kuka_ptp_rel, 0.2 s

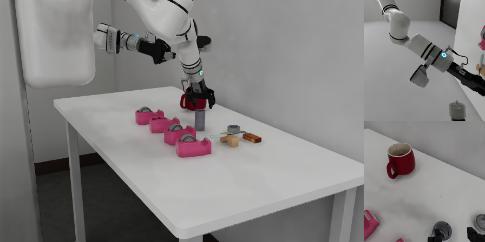R joints 50 95 39 78 48 -35 -156, 451 -12 102, 45 45 -77, 68 -73 -3, 48. L joints -12 -82 -61 -78 26 -47 203, 391 95 250, 48 -86 -17, -8 15 -99, 3. Camera -184 -1149 440, 42 86 -29, 90 -44 0

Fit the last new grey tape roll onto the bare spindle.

R: PTP_REL {A1 0.07, A2 4.56, A3 4.27, A4 -7.20, A5 -8.35, A6 -3.16, A7 9.88}
R: GRIP(52.7)
L: GRIP(0.0)
